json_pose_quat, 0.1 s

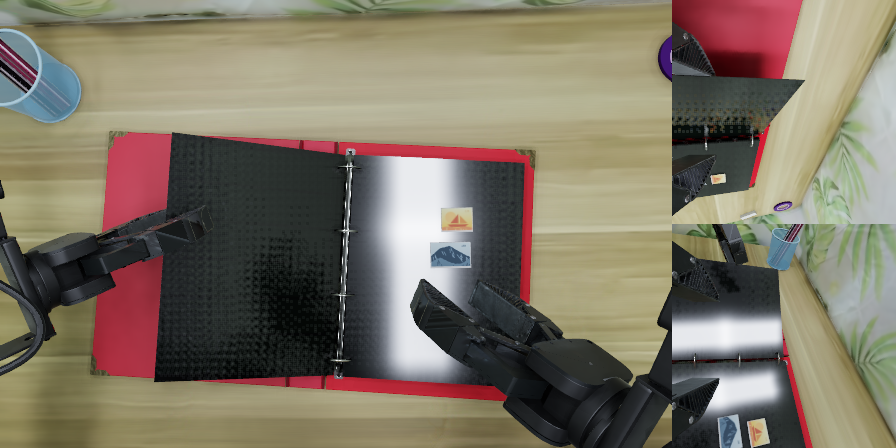R 274 -93 214, 47 53 -70, -3 -79 -62, 70. L 350 179 123, 40 -66 -63, -5 -71 71, 71. Camera 308 -8 720, 6 4 -100, 0 -100 -4
{"right": {"position": [0.274, -0.093, 0.214], "rotation": [0.313, -0.917, 0.096, -0.226], "gripper": 0.070}, "left": {"position": [0.350, 0.179, 0.123], "rotation": [0.379, 0.902, 0.056, 0.197], "gripper": 0.071}}

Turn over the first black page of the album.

{"right": {"position": [0.272, -0.114, 0.192], "rotation": [0.296, -0.923, 0.097, -0.224]}, "left": {"position": [0.339, 0.196, 0.095], "rotation": [0.380, 0.902, 0.059, 0.197], "gripper": 0.070}}
